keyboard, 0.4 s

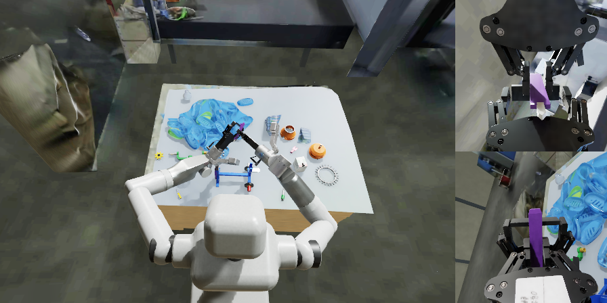R 65 900 640, -58 19 79, 51 84 17, 15. L 50 903 672, 65 -51 56, 52 84 16, 70. Camera 1243, 1 86 51, 100 -1 0

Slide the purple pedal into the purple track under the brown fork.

R> r1 x15 L> w2 x18
